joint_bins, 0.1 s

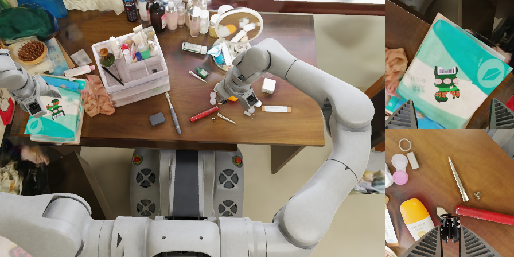R joints 0 -43 -98 -92 -73 64 22, 528 -128 94, 16 14 -98, -65 76 0, 23. L joints -50 74 157 -89 28 -42 -46, 468 498 158, 15 9 -98, -50 87 0, 101. Camera -13 -10 1306, 32 -1 -95, 1 -100 1

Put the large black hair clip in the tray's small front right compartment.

132 134 129 129 150 124 148 43 128 128 128 128 128 128 128 218
